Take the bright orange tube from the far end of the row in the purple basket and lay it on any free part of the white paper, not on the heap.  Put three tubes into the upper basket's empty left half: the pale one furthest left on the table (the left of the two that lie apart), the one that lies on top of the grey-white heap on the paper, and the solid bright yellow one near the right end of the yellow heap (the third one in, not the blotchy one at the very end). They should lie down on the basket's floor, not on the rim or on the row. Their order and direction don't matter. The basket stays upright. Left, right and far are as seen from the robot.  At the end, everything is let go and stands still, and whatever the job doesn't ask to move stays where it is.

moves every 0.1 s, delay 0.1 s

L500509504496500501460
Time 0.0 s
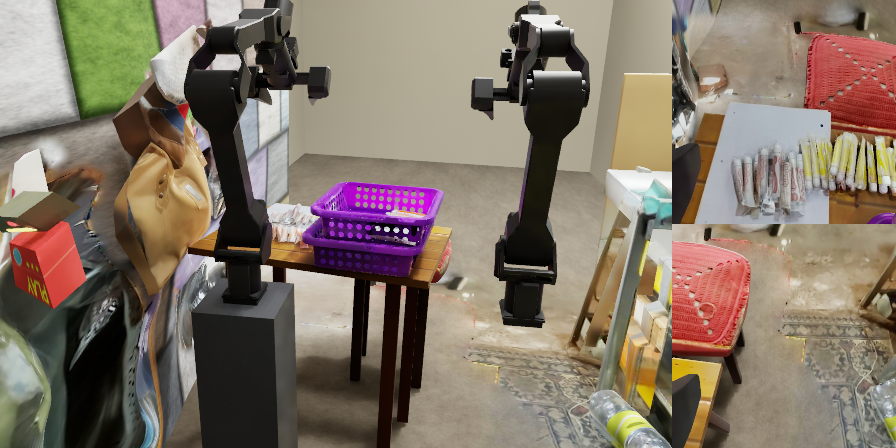C518 R593547558512567573599501483087 L479542575514563576599499483087

L500519508493501502460
L500535515487501503460
L500546520483501504470
L500554523480502504492
L499556524479502504500
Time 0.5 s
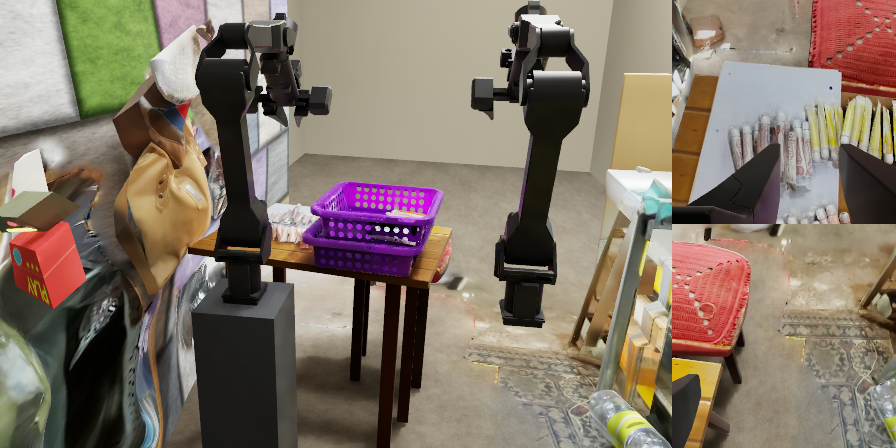C518 R593547558512567573599501483087 L478558582511578562598500482020

L500557525479502504500
L500556525479502505500
L500552523481502504500
L500548521482502504500
L500539517485501503500
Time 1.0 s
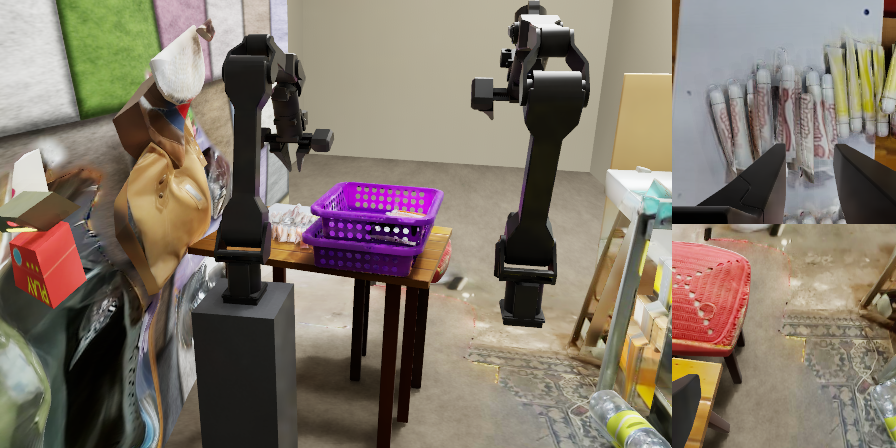C518 R593547558512567573599501483087 L478583592508594533598499479019

L500531515488501503500
L500521511492501502500
L500515508494501502500
L499507504
L500502502
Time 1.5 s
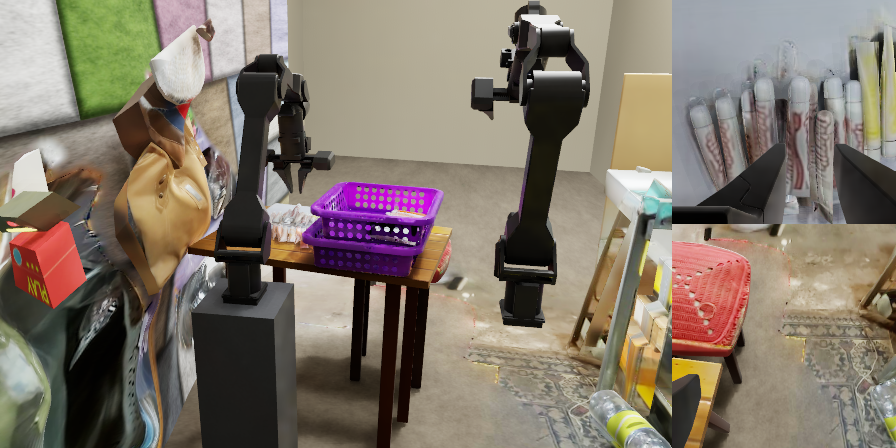C518 R593547558512567573599501483087 L478598599504599512597499478019

hold
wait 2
L499508501
L499517502501502500500
L500521502
L500520503
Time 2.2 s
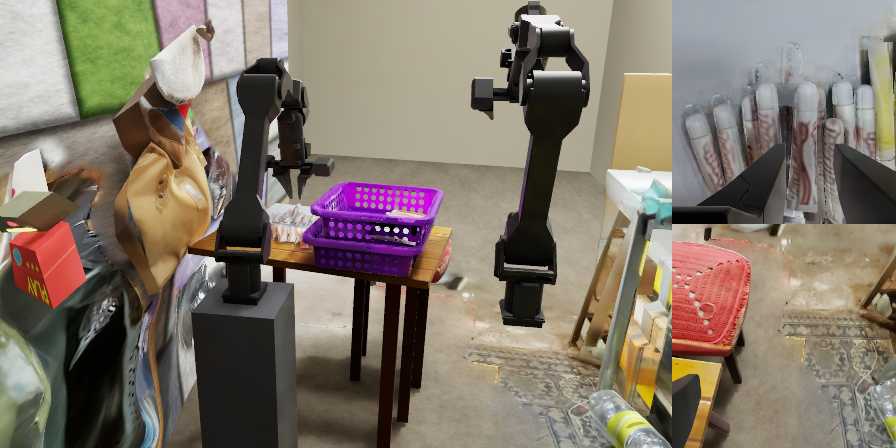C518 R593547558512567573599501483087 L478603599504599513597499476019

L501515502
L501512501
L501505501
L500502500
hold
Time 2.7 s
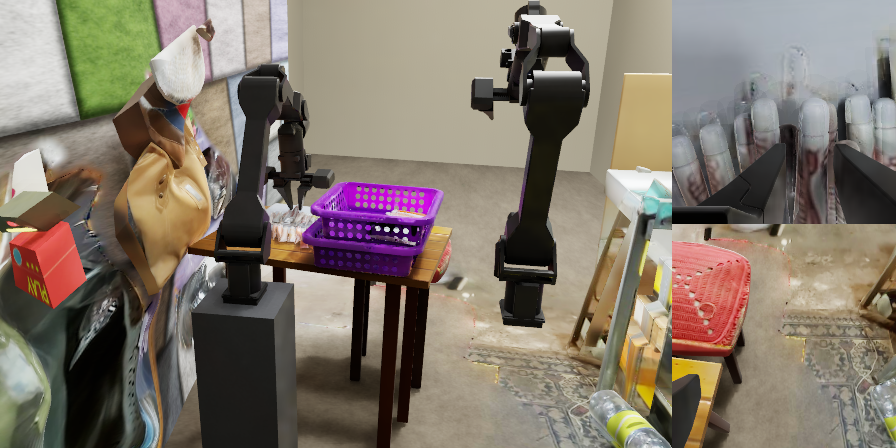C518 R593547558512567573599501483087 L478609600504599513597499476019

hold
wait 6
L500500501500500500481
L500501501500500500481
L499501500500500500493
L499501499499500500494
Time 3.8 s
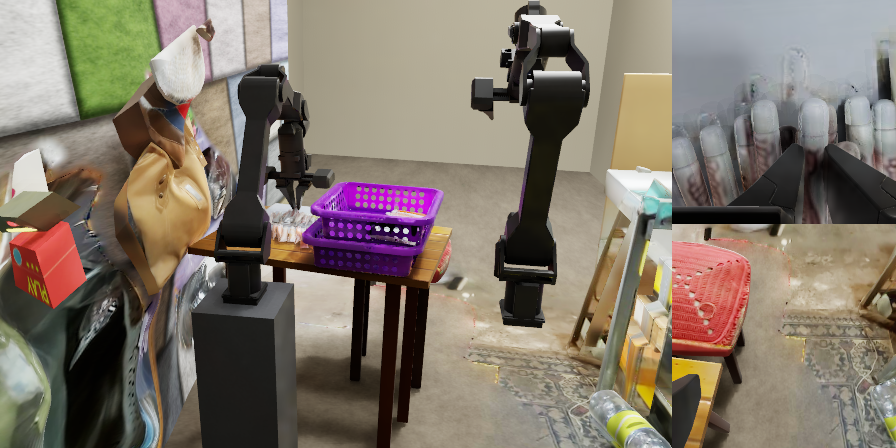C518 R593547558512567573599501483087 L478609600504599513597499476006

L500501499499500500494
L500501500500500500494
hold
hold
hold
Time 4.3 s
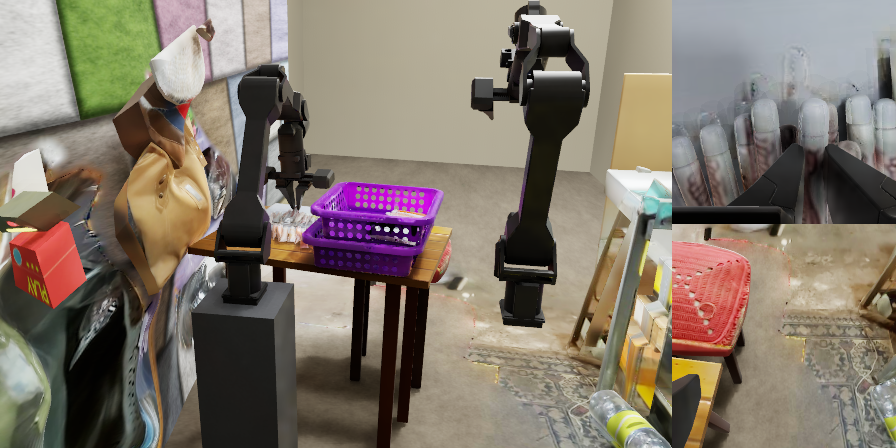C518 R593547558512567573599501483087 L478609600504599513597499476006

hold
L502489498
L503478496
L506458493
L508444490
L514439483499500500494
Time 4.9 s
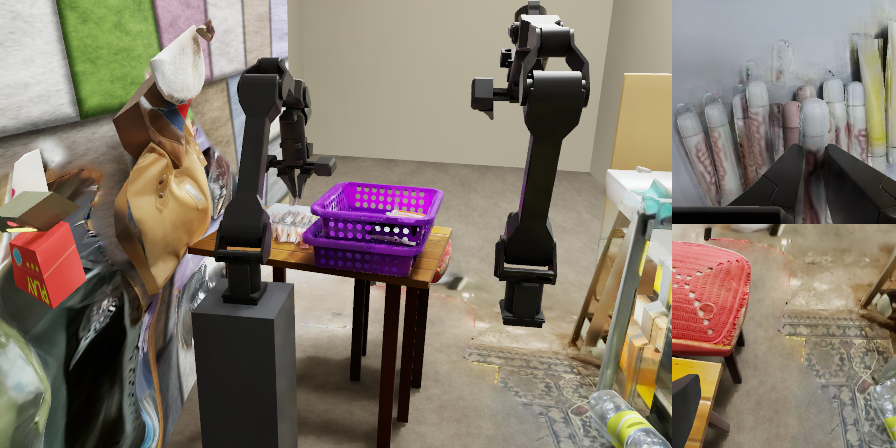C518 R593547558512567573599501483087 L479598598504599512597499476006

L519440476
L528453465497500501494
L535464457495501502494
L540481451493501502494
L543490449494501502494
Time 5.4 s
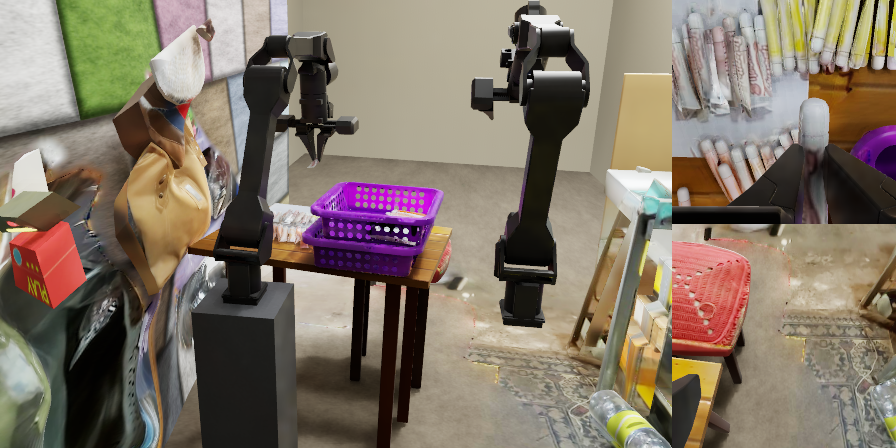C518 R593547558512567573599501483087 L493575583502600506597499475006

L542504449494500502494
L540514450493500502494
L527532465495500501494
L517546478497500501494
L507547492
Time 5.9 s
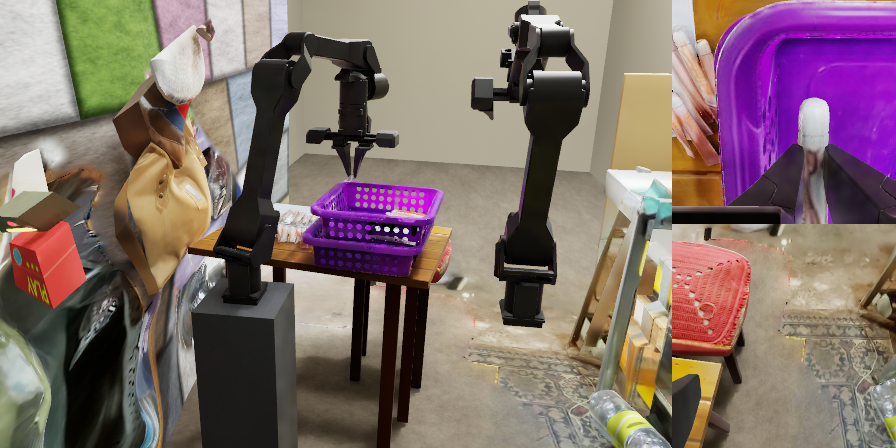C518 R593547558512567573599501483087 L511582561499600496597500474006

L503540498
L500528501
L499520500
L500508501
L499502500
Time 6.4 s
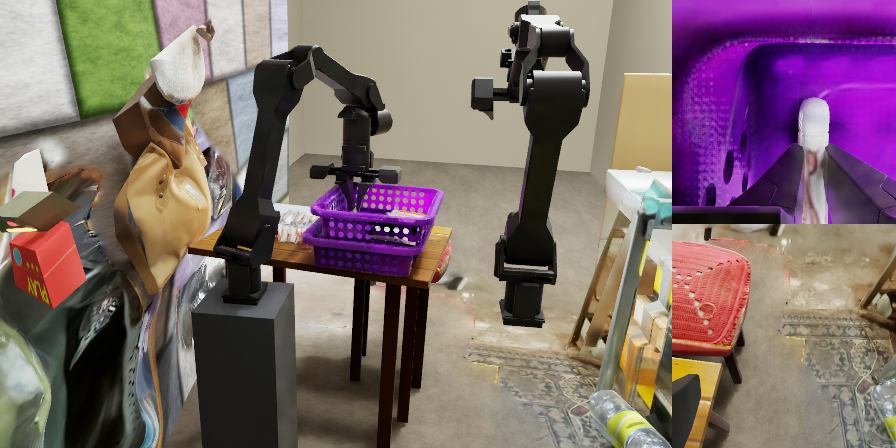C518 R593547558512567573599501483087 L512598559498600495597500475006

L500499501
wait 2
L500499501501500499514
L500499500500500500514
L500499500500500500513
hold
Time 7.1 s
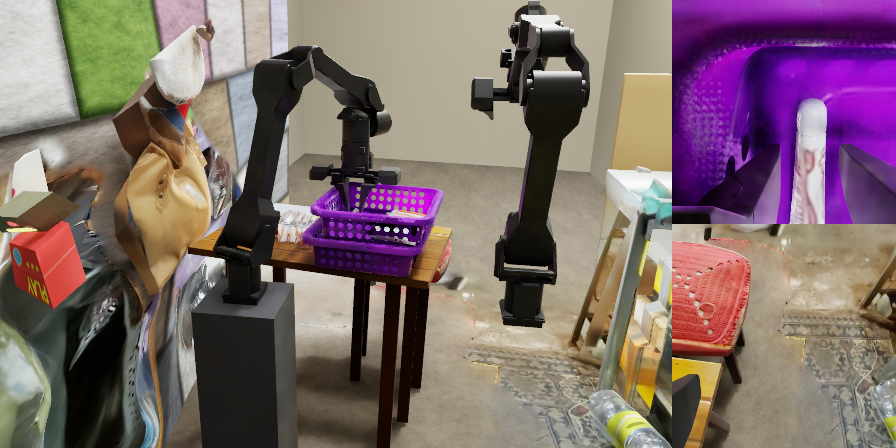C518 R593547558512567573599501483087 L512598559499600496597500475021

hold
hold
hold
L500490500
L501479500500501500500
L510474500503516500500
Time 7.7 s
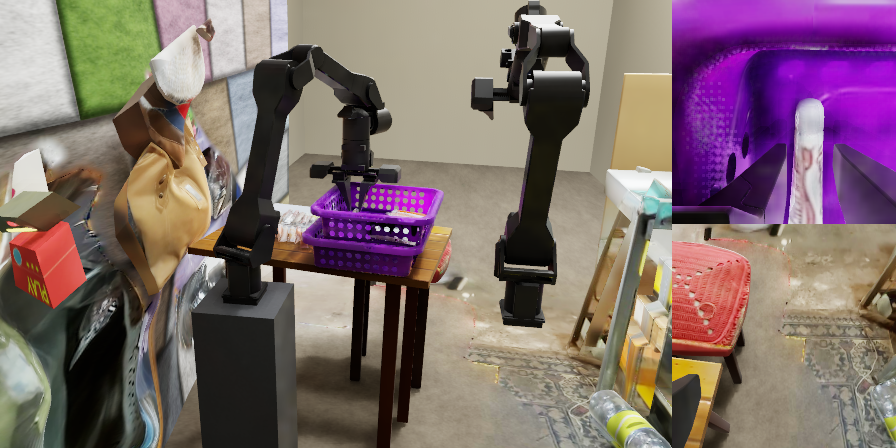C518 R593547558512567573599501483087 L512595560499600496597500475018

L518474499505531500500
L524484499507541500500
L524493499508544501500
L526499499508545501500
L526502499507544501500
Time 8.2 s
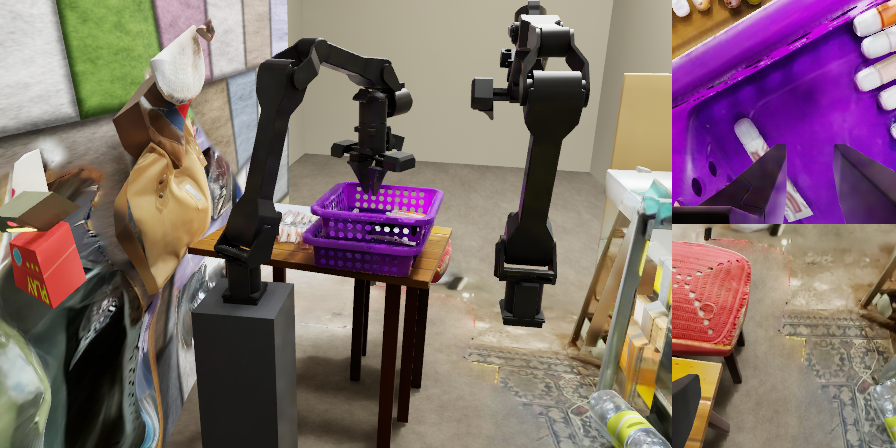C518 R593547558512567573599501483087 L521587559499600506566505425018

L526502499507544501500
L526502499507545501500
L525502499507541501500
L523501499506538500500
L519501499505531500500
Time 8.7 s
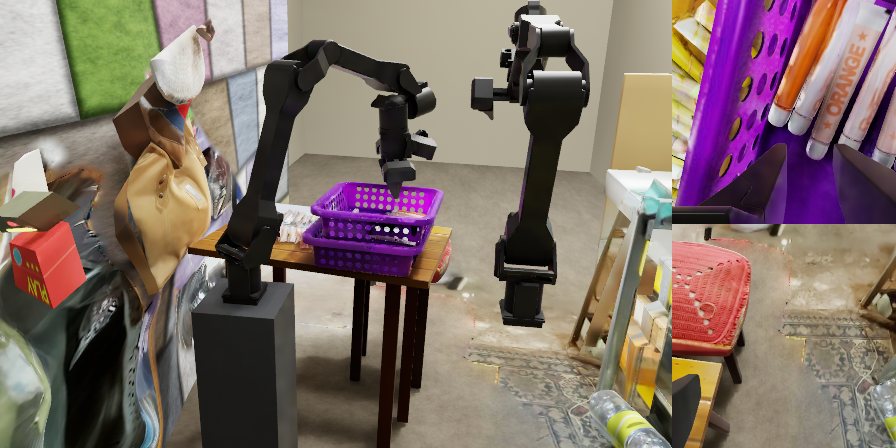C518 R593547558512567573599501483087 L534588559507599515498515401018

L515501499504526500500
L511501499503518500500
L508501499502512500500
L504501499501506500500
L502500500
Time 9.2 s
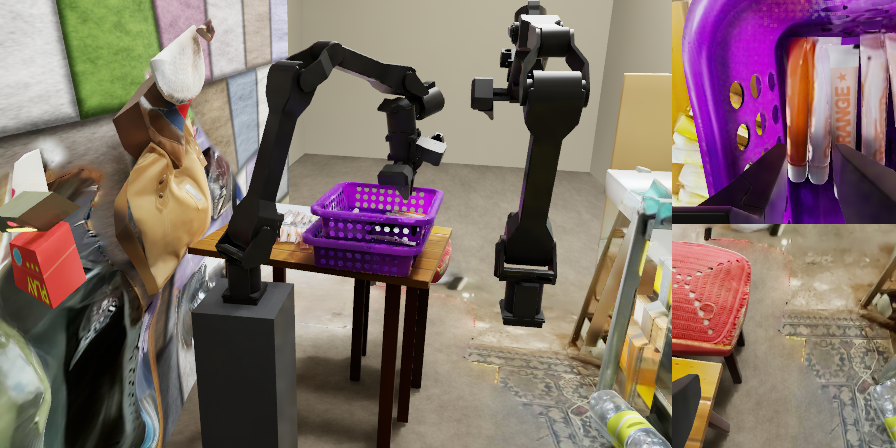C518 R593547558512567573599501483087 L540589558513598517464520409018

hold
hold
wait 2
L506506501500499500491
L511512503500498500491
L511515503500498501495
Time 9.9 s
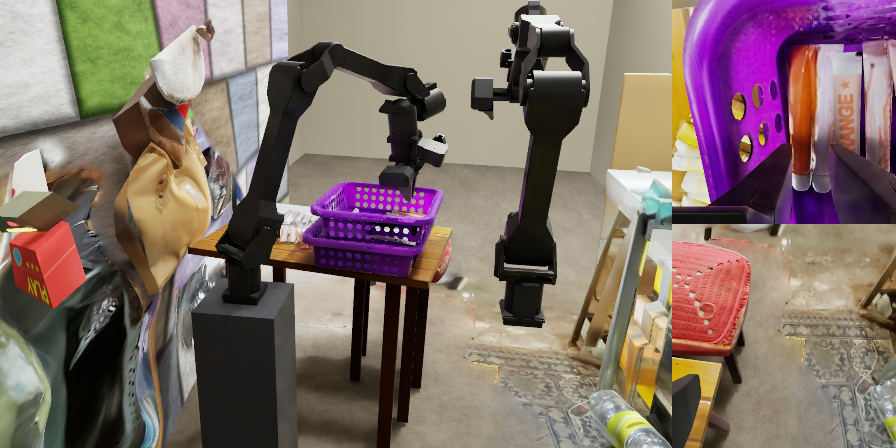C518 R593547558512567573599501483087 L541590559514598516463520409009

L509514503500498500506
L505512502
L502510503
L501506501
L500502501
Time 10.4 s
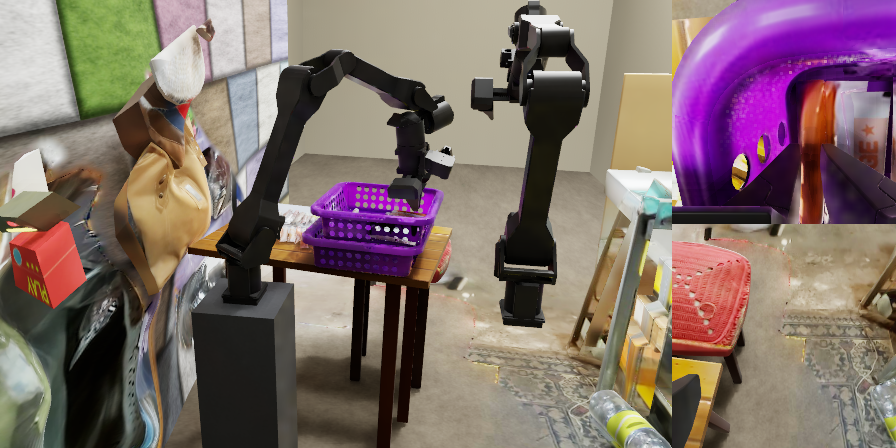C518 R593547558512567573599501483087 L545596560513598517465520408008

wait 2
L499500500
L499500499
L499503499
L500504500
L500504500
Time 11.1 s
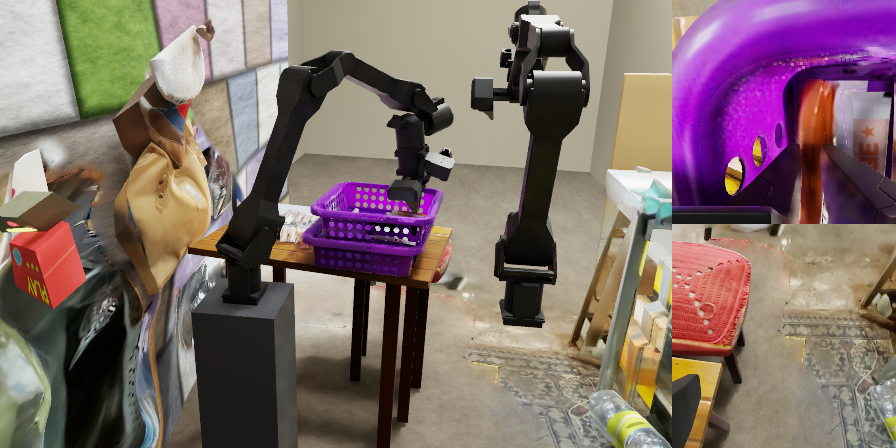C518 R593547558512567573599501483087 L544597560513598516465520408008

L500505500
L499506500
L499505500
L500504500
L500504500
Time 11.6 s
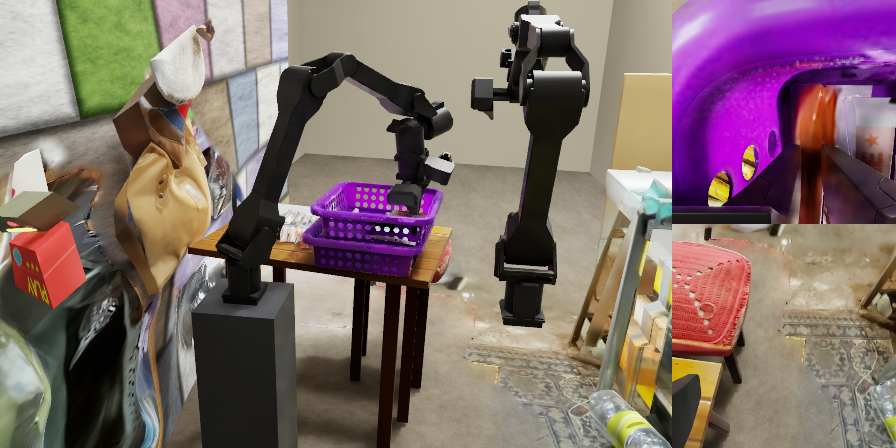C518 R593547558512567573599501483087 L544599560513598516465520408008

L500503500
hold
hold
hold
L499500500500500501491
L499500500500500501491
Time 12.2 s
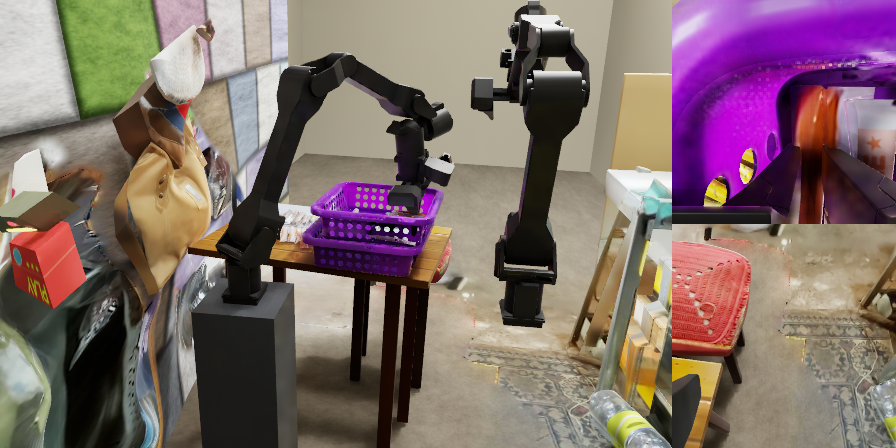C518 R593547558512567573599501483087 L544600560513598517465520408007

L500500500500500500494
L500500500500500500494
L500501500500500500494
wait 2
L498488497
L496476495
L493454493
L490440490
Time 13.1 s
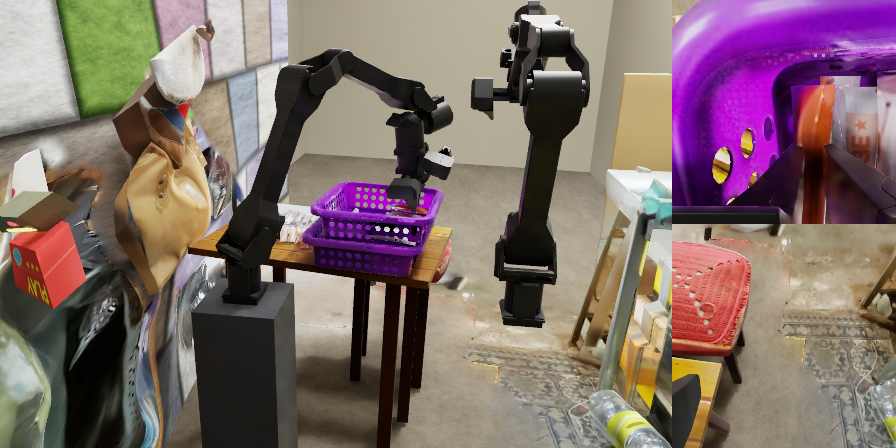C518 R593547558512567573599501483087 L543594558512598516465520408006

L476446507
L462460523500499499494
L452483540
L450499546500498500494
L450507549
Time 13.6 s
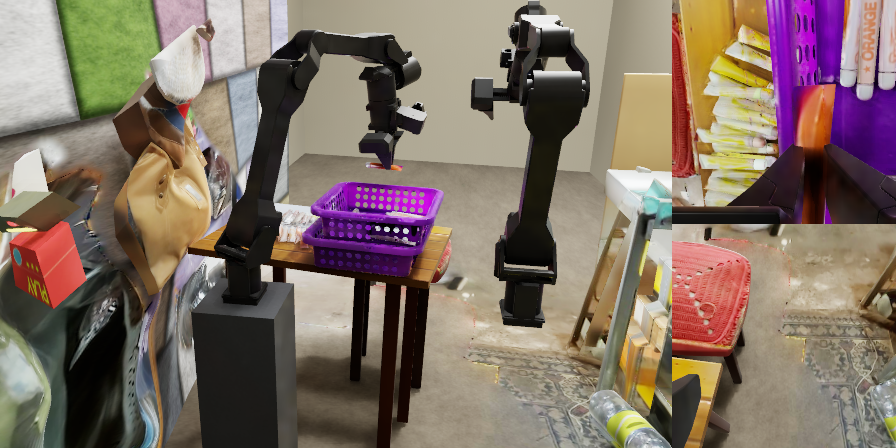C518 R593547558512567573599501483087 L527575568513598517467520408006

L449508549500498499494
L449507549
L450507549500499499494
L450508549
L451511548500499500494
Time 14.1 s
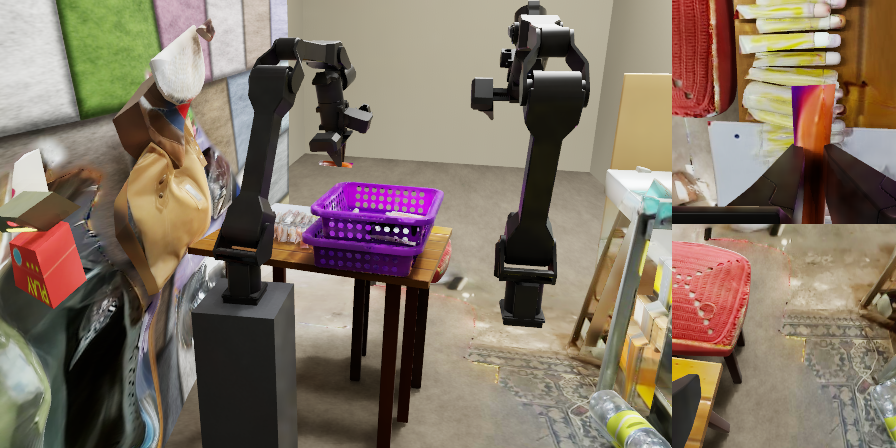C518 R593547558512567573599501483087 L502579592514598516470520407006

L455523546
L459533544501499499494
L469546535
L477551528
L487548518
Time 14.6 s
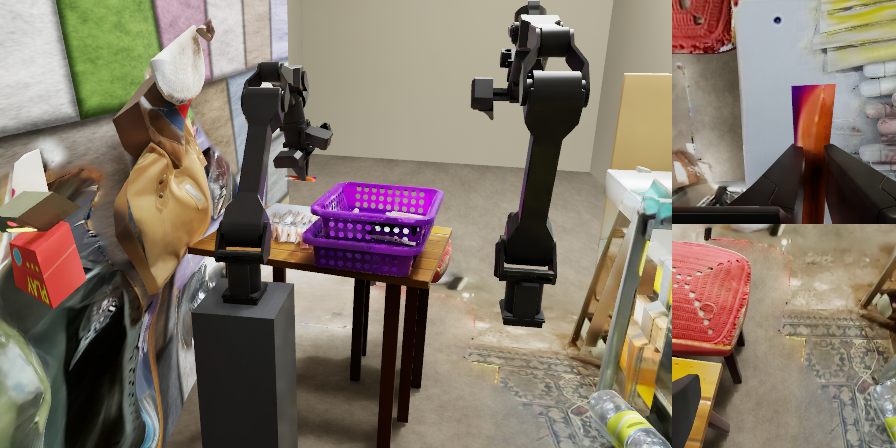C518 R593547558512567573599501483087 L482596613515597517472520406006

L492542513
L497529508
L497521506
L499509503
L499502501
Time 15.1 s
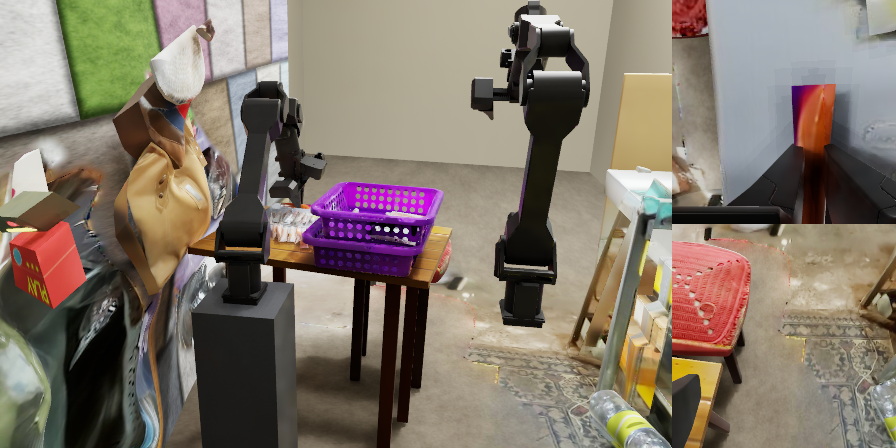C518 R593547558512567573599501483087 L479613617515597516472520406006

hold
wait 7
L501500500499499500514
L501498501500499500511
L499499501500500500510
L500500500500500500495
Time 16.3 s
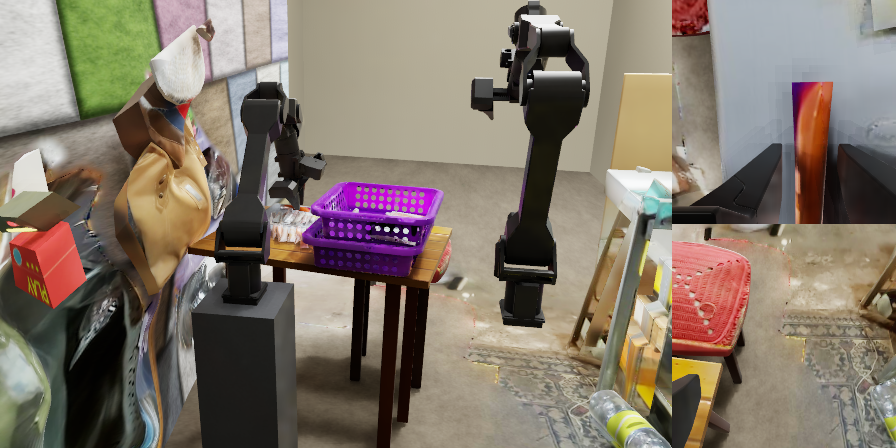C518 R593547558512567573599501483087 L479612617515597516472520406022

hold
hold
hold
hold
L498489498
L497478495
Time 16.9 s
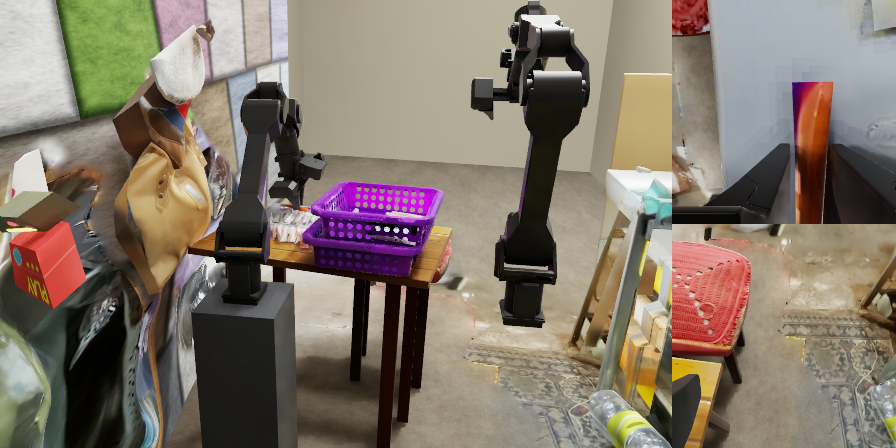C518 R593547558512567573599501483087 L479612617515597516472520406016

L512468489498488499500
L528464482495475498500
L549477479492462496500
L559492478491456495500
L564500478491454495500
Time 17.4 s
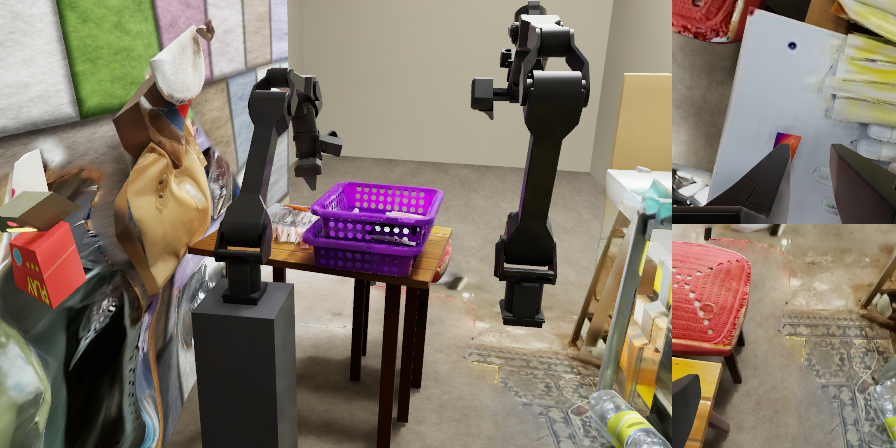C518 R593547558512567573599501483087 L488599611512598515501515401016

L564501479491454496500
L563503477492460496500
L561504475494465497500
L558508474497477498500
L553509473498484499500
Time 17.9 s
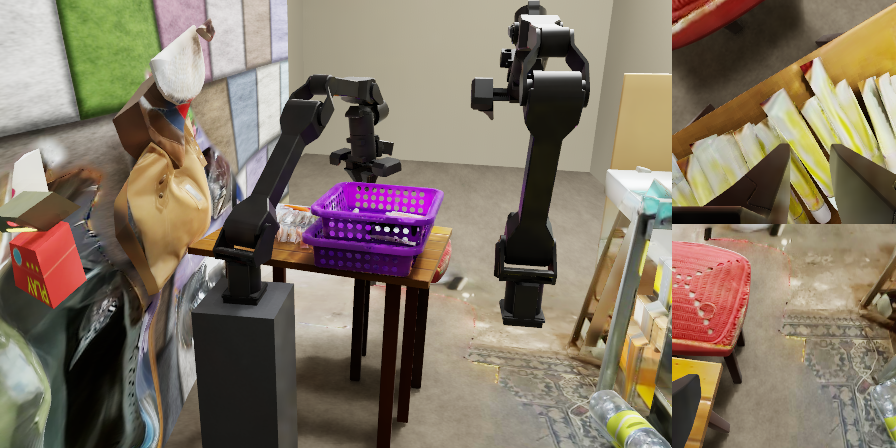C518 R593547558512567573599501483087 L523600598509599508571500429016

L543509476499491499500
L535508480500495499500
L524507487500497500500
L518505490500498500500
L509503495
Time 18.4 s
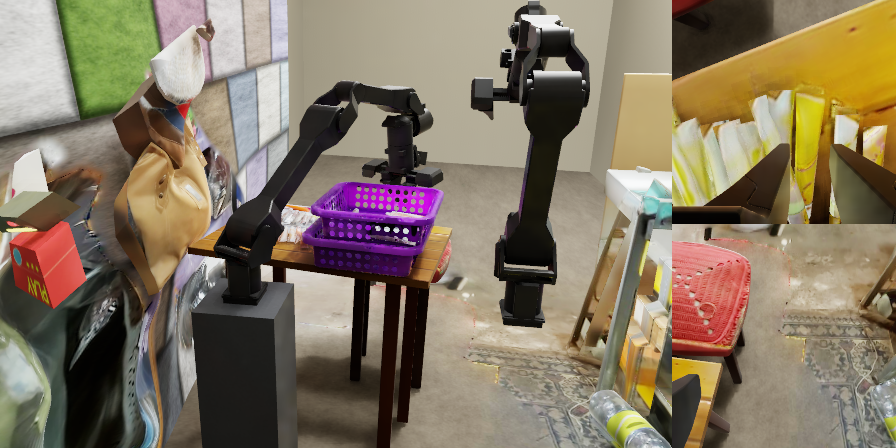C518 R593547558512567573599501483087 L541604588508599508579499439016

L502501499
hold
hold
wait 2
L498508499499500502500
L497516499498501503500
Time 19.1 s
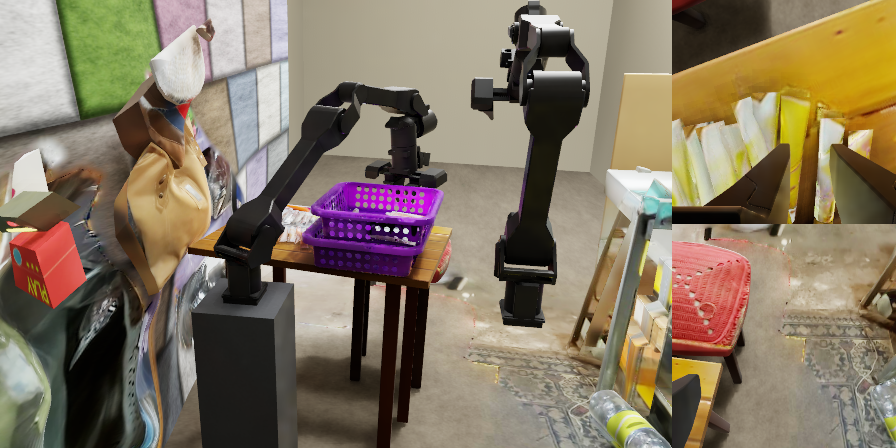C518 R593547558512567573599501483087 L543604588508599508580499440016

L497519498497502503500
L498520498497502502500
L499515499
L499512500499500501500
L500508500
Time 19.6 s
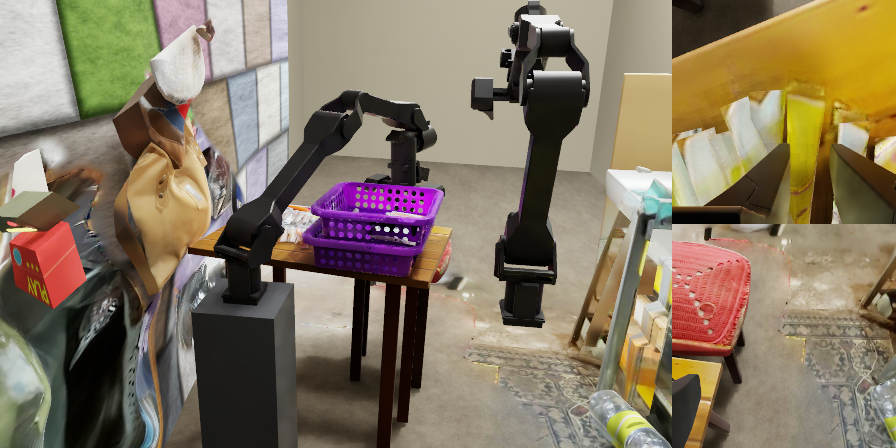C518 R593547558512567573599501483087 L541613587504600505579500438016

L500507500
L500507500
L500507500
L500506499
L499504499
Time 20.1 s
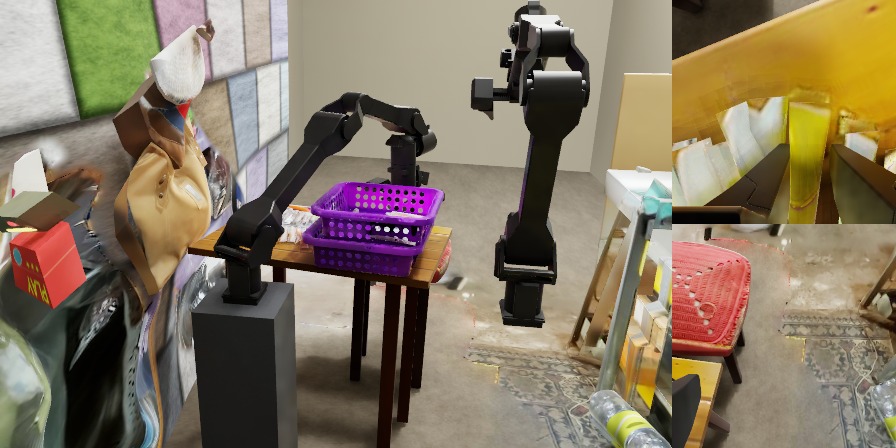C518 R593547558512567573599501483087 L541615587504600505579500438016

L500504499
L499503500
L500503499
L499504499
L500503499
L499503499
L499504499
L499503499499500501484
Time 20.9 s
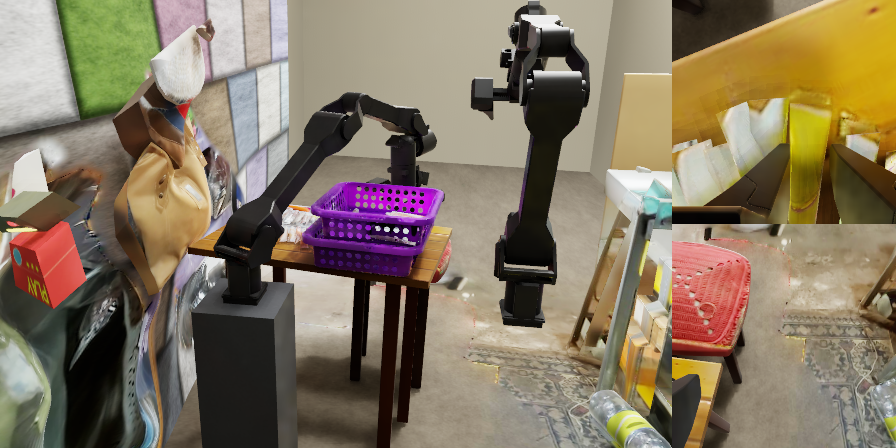C518 R593547558512567573599501483087 L541615587504600505579500438016

L499502499498500501484
L500503498498500501494
L500503498499500500494
L500504498500500500494
L501503498
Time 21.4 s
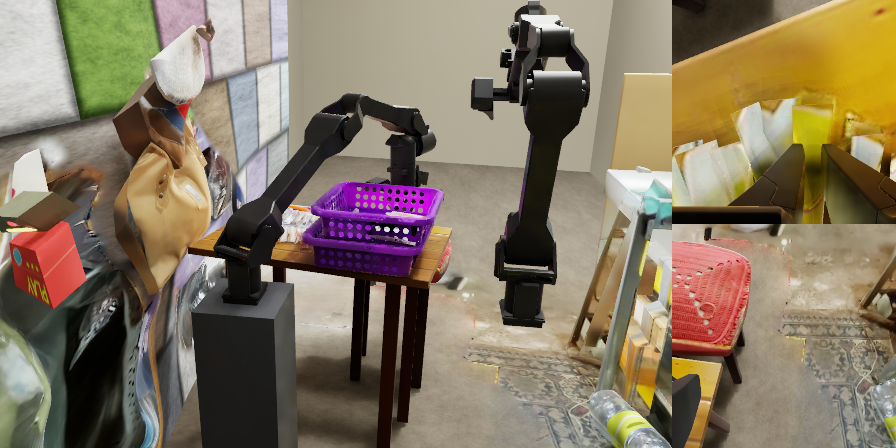C518 R593547558512567573599501483087 L541615588503600505579500438006

L500503498
L499503499
L500503498
L501502498
L500503498
L500503499
L501501498495500497494
L502498497492501493494
L504493496489500486494
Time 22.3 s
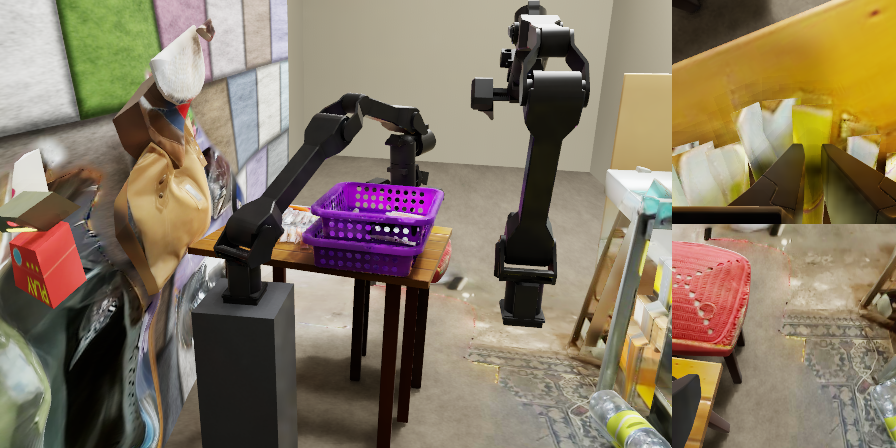C518 R593547558512567573599501483087 L541615587506600502579496438006

L505490495487500481494
L505472497491499481494
L504453499497497484494
L505437502508495491494
L503432504515493496494
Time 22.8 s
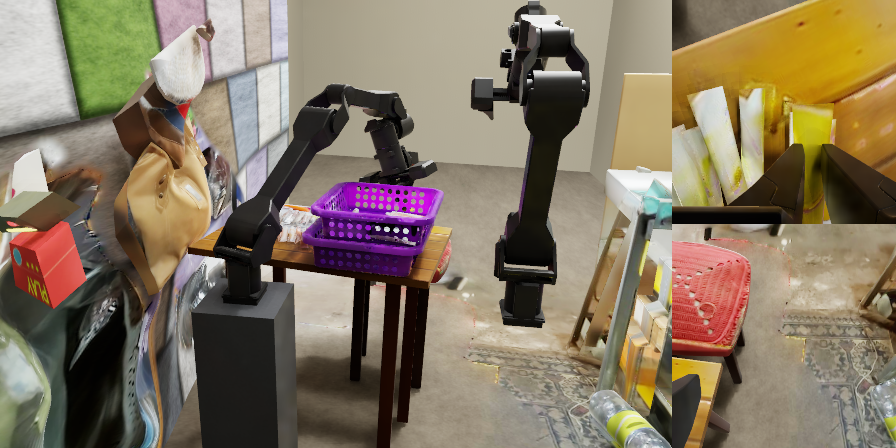C518 R593547558512567573599501483087 L543602586533594490575468442006

L495432496514490502494
L488437489511488505494
L473462469503485510494
L459485453497483515494
L454504446494482517494
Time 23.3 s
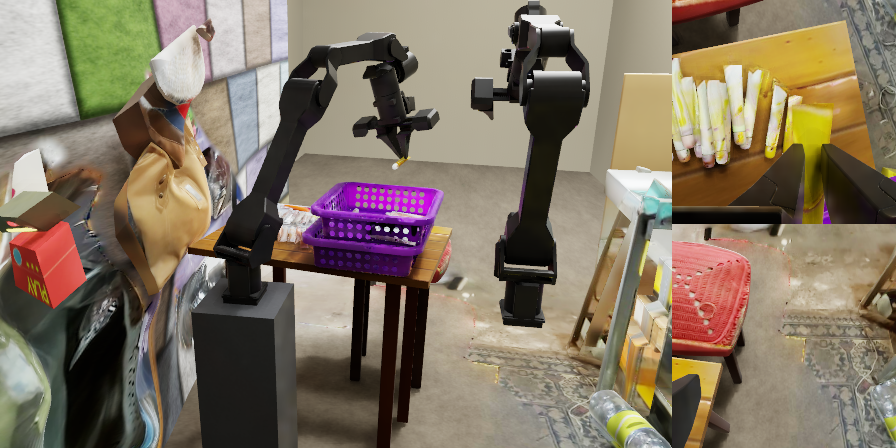C518 R593547558512567573599501483087 L537574579524596512587484454006

L454509447494483517494
L467529462497488511494
L480548477499492506494
L492551491500497503494
L497543497
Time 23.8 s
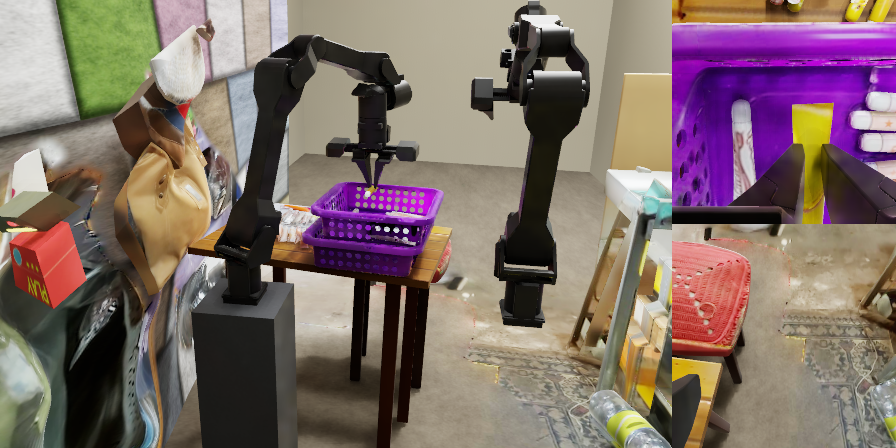C518 R593547558512567573599501483087 L521587559502600508597500474006

L499529500
L499522500
L500511500
L500504500
hold
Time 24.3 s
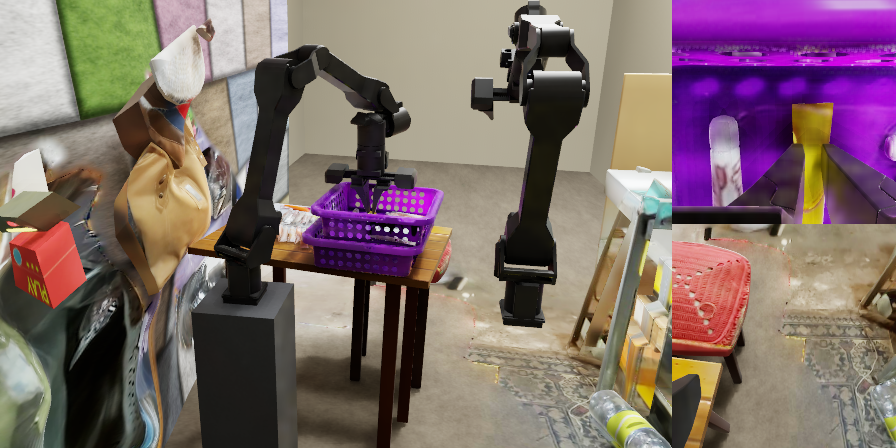C518 R593547558512567573599501483087 L520598559501600509597501474006

hold
L499500500500499500515
L500500499500500500515
L500500500500500500513
hold
hold
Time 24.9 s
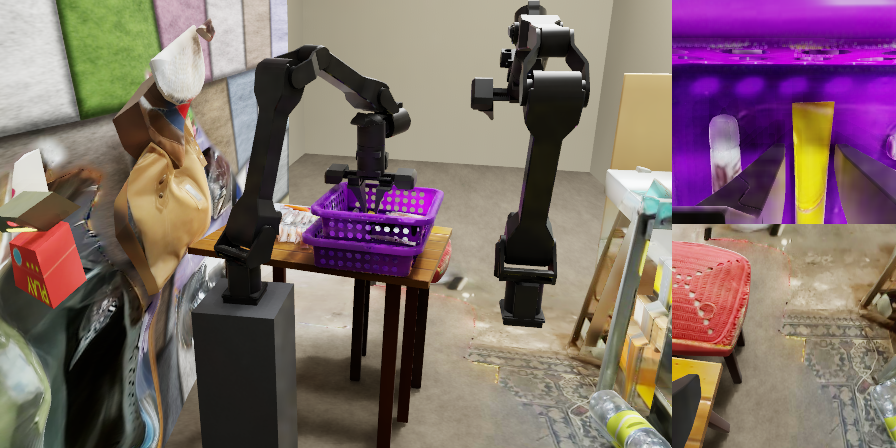C518 R593547558512567573599501483087 L520598559501600508597501474019

hold
hold
L500484500500500500540
L500468500500500500540
L494450500500505500540
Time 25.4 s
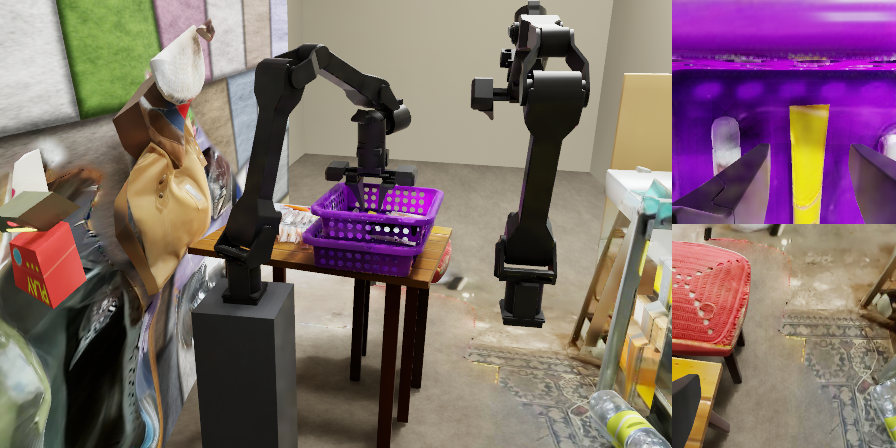C518 R593547558512567573599501483087 L521597559502600509597501474031

L487440499500510500533
L466456499499528501518
L447477499498542502505
L437495500497549503500
L437501500497549503500
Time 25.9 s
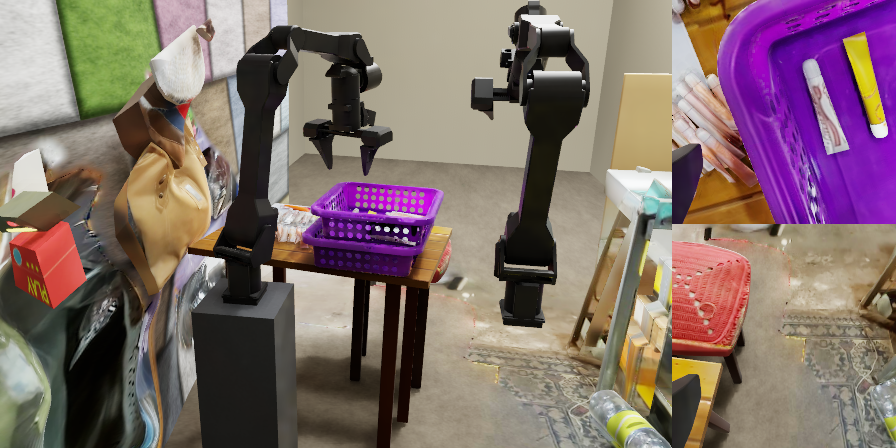C518 R593547558512567573599501483087 L504575560503600506577501437086

L436509499497549504500
L434515499498548505500
L436525500498543506500
L439531501499539507500
L445537501500531508500
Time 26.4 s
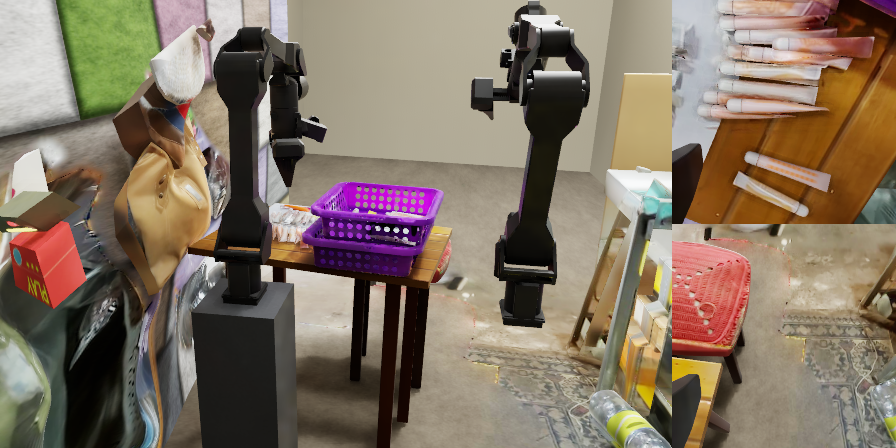C518 R593547558512567573599501483087 L473582560500600499508499400086

L451539502501527508500
L461535502500521507500
L467528501500517506500
L477519501501512504500
L484514500500508502500
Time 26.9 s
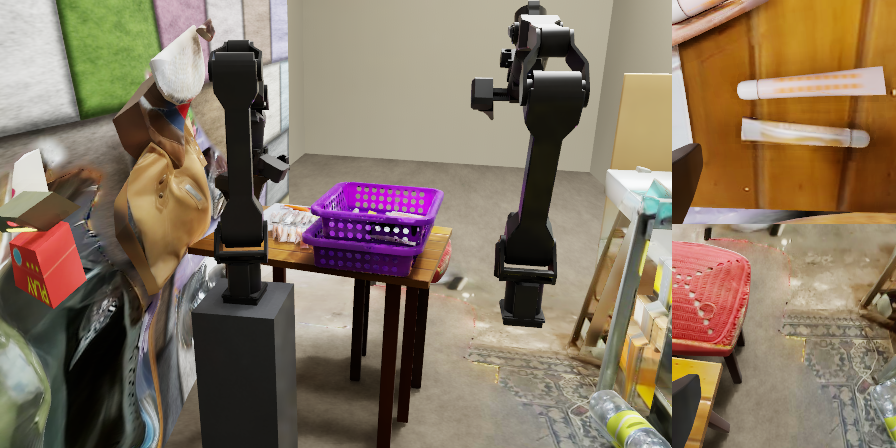C518 R593547558512567573599501483087 L452598560489599502469499405086

L492507501500504501500
L498503500
hold
hold
hold
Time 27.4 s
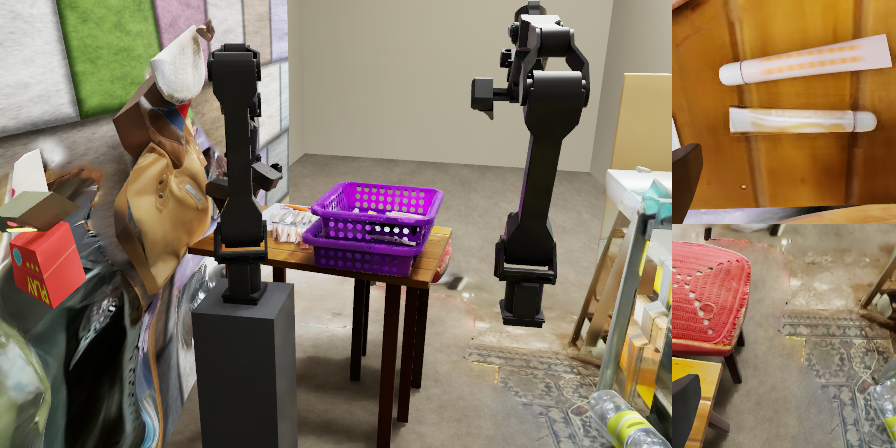C518 R593547558512567573599501483087 L449601560488599503464499407086

hold
L499510501
L496519502
L496523501
L496521502
L498517501
L499512500
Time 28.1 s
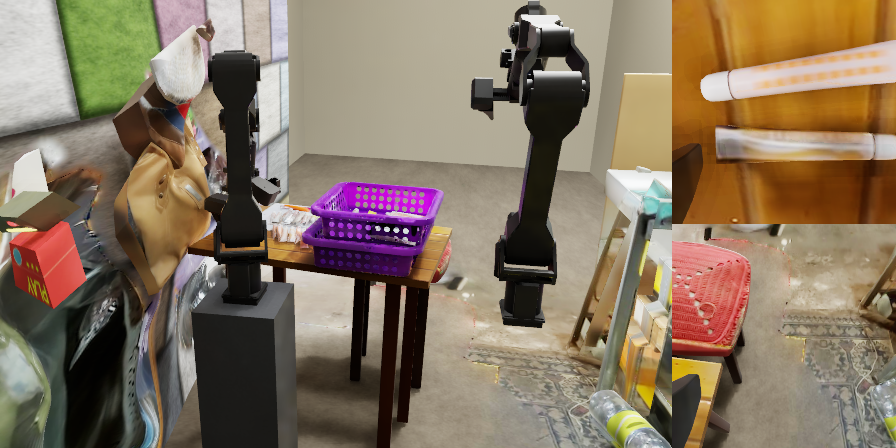C518 R593547558512567573599501483087 L448610561488599503464499407086

L499506501
L499502500
hold
hold
hold
L499500500500501500460
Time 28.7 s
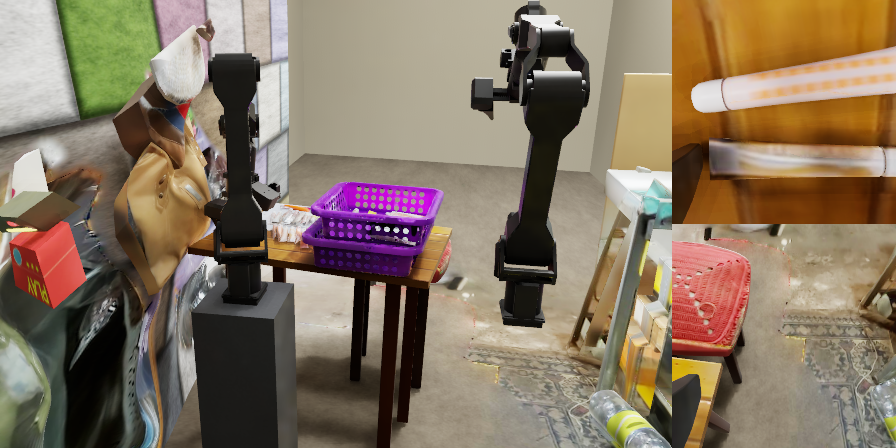C518 R593547558512567573599501483087 L448612561488599503464499407086

L499499500500501500460
L501499501500500500460
L500500501500500500460
L500500500500500500460
L500499500500500500460
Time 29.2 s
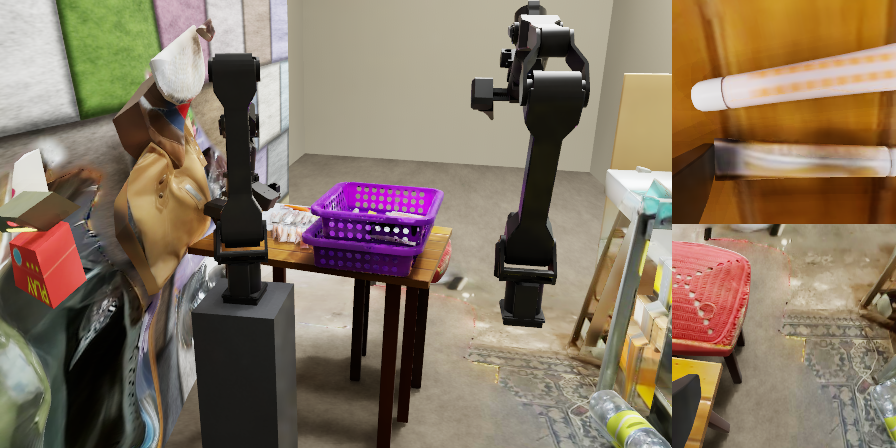C518 R593547558512567573599501483087 L448612561488599503463499407075

hold
hold
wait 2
L501488500
L503476499
L506456498
